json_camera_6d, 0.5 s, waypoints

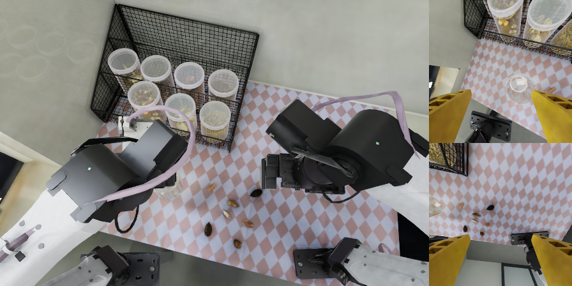R 168 76 501, 1 28 96, 100 5 -2, 94. L -165 47 516, -26 -9 96, 96 -1 26, 94. Camera 694, 1 -39 -92
{"right": {"position": [0.168, 0.076, 0.501], "rotation": [0.055, -0.958, 0.280, 0.998, 0.050, -0.023], "gripper": 0.094}, "left": {"position": [-0.165, 0.047, 0.516], "rotation": [0.016, -0.996, -0.085, 0.965, -0.007, 0.262], "gripper": 0.094}}

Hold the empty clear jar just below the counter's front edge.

{"right": {"position": [0.070, 0.174, 0.560], "rotation": [0.215, -0.891, 0.399, 0.977, 0.195, -0.090], "gripper": 0.094}, "left": {"position": [-0.132, 0.119, 0.561], "rotation": [-0.055, -0.766, -0.640, 0.986, -0.144, 0.088], "gripper": 0.094}}
